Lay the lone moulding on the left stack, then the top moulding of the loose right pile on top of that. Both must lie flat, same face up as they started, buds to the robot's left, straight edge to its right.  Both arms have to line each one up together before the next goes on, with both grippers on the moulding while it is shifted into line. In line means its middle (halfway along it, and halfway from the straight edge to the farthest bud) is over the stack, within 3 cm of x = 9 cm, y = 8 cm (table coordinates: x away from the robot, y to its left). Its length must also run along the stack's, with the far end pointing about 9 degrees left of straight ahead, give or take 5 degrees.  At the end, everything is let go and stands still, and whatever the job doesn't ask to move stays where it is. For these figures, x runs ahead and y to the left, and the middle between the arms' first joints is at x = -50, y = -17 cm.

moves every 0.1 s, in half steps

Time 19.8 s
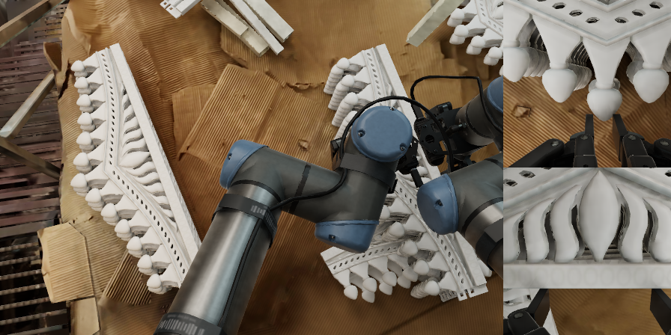C575 R595711314501600500471500596088 L545709298503600501530500405019

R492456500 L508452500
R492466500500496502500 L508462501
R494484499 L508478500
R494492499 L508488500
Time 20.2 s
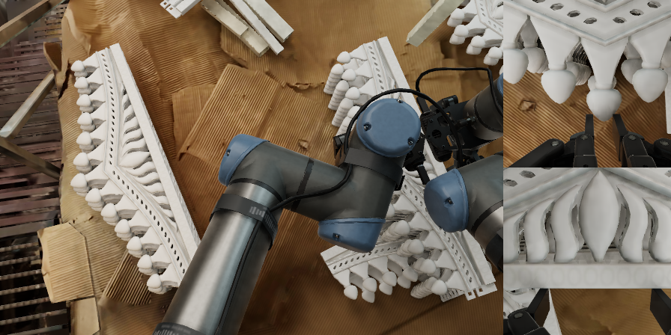C575 R594706314501600501470499595088 L545703298503600501530500405019

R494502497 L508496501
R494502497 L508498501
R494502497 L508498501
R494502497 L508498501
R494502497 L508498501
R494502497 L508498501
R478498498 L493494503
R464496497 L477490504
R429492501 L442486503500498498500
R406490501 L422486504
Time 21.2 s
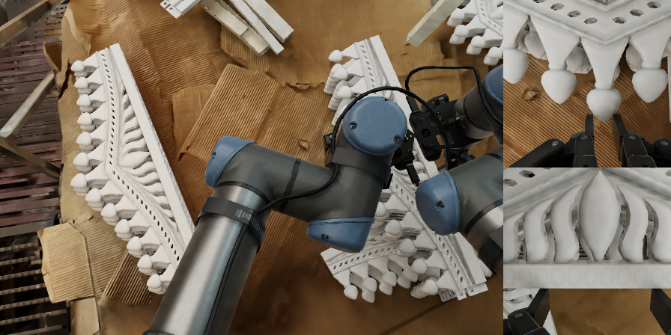C575 R587705315501600501470499595088 L538702298503600501530500405019

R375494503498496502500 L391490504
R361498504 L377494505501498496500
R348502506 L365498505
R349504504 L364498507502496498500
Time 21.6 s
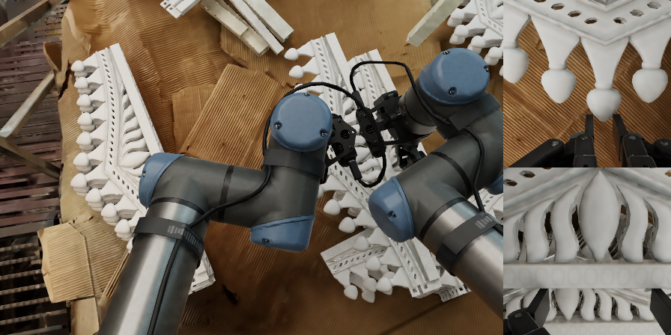C575 R564704316501600501468500595088 L515701299504600501532499405019

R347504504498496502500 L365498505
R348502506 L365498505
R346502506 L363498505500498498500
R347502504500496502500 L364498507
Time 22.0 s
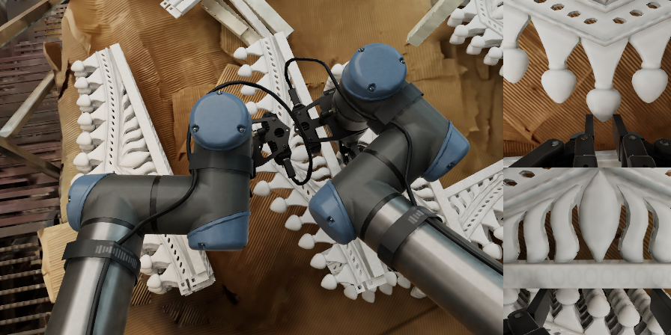C575 R538704318501600500467500594088 L489701300503600501533500406019

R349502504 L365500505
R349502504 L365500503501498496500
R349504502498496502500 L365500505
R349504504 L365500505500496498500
